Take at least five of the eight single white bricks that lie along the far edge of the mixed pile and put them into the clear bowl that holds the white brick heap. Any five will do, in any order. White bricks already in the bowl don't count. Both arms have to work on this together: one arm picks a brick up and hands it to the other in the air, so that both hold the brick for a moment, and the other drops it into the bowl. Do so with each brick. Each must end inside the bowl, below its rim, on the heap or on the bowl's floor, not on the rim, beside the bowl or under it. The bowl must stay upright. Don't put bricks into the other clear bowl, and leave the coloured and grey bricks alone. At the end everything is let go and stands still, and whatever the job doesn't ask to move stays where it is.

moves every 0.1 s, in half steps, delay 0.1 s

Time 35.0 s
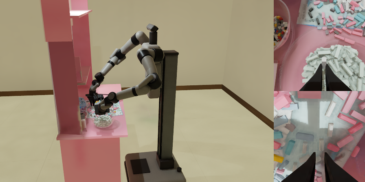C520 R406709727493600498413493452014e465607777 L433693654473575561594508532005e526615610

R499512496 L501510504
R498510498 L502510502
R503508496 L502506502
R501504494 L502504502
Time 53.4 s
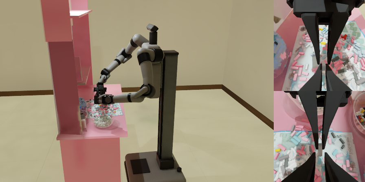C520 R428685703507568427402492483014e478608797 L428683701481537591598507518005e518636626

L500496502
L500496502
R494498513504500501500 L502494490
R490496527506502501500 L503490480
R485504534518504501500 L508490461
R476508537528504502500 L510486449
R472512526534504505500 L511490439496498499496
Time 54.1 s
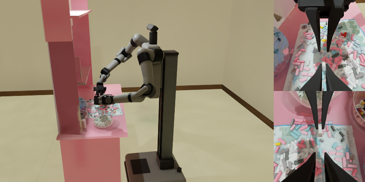C520 R425687709506576435401494485013e477606797 L428682695480538591598508518005e519634623

R471516520536504505500 L514496433492496497496
R472520508536504505500 L515500429488496496496
R471520506538504506500 L515504429486494496496
R471522504538506506500 L515504431486492496496
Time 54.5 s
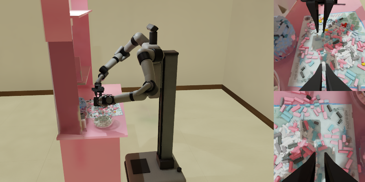C520 R420691713501590456401495487013e473604791 L430681681478545587598508520005e523627617

R474522500536506505500 L513506431487492494496
R474524496536504505500 L511510429487490494496
R474526498538504506500 L511510429486490496496
R477524494533504507500 L511512431486490496496
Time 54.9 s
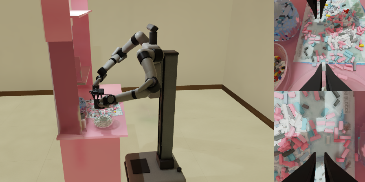C520 R416696714497597478401495490013e468605783 L432683669476552582597507525005e525621612

R481522491527504506500 L510512437488492496496
R489514492516502504500 L506508458492494497496
R491514495512500502500 L505508464494494499496
R490514500512502502500 L505510466494494499496
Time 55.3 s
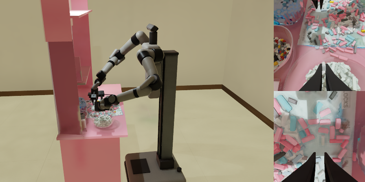C520 R413701713494600494401494491013e464607773 L434684659473559576596507528005e527616610

R494516501512502502500 L506510464494494497496
R498510498508500503500 L504506476
R498510500 L503506480
R495510503 L503508482498498500496
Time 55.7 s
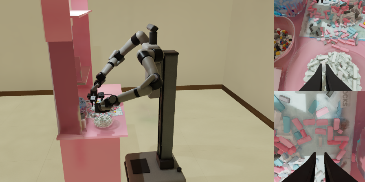C520 R412703713493600500401493492013e463608769 L434686653472561574595508530005e528615609

R495512503 L503508482
R500512500 L504508484
R498508498 L504506486
R496506497 L505510493498498498496
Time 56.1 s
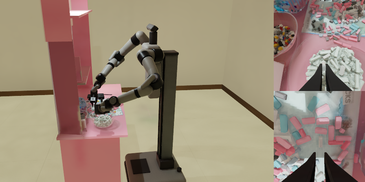C520 R412705714493600501401493492013e463609768 L434687651471562573595508531005e528615609

R496508499 L505512493
R496508499 L505508495
R496504499 L505506497
R496500499
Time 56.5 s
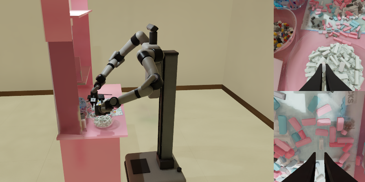C520 R412707714493600501401493492013e463610767 L435689650471563572595507532005e528615609

R496498499
R496498497
R496498497
hold
hold
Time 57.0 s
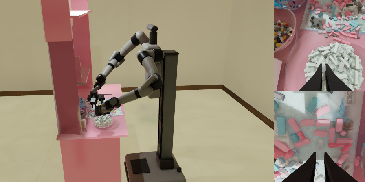C520 R412707714493600501401493492013e463610767 L435689650471563572595507532005e528616609

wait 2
R500506502 L500506498
R500516502498498500500 L502514500
R502518502 L504518503
R502516502 L503518505
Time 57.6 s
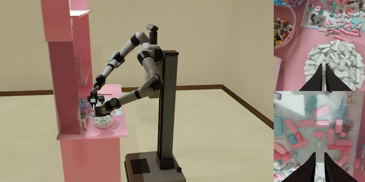C520 R411709714492600500401492491013e463611767 L435691649471563572594507532005e528617609

R500510498 L501514504
R499506496 L501512504
R501504496 L501506504
L502504502
